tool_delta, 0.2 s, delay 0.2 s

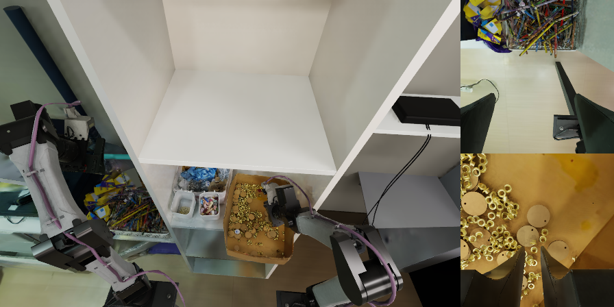R 185 859 381, -24 82 51, 90 0 43, 17. L -423 548 395, 0 86 51, 100 3 -6, 87. Camera 899, 1 77 64, 100 -2 0

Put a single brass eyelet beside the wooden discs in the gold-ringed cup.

R494501504499498501499 L500500500500500500500
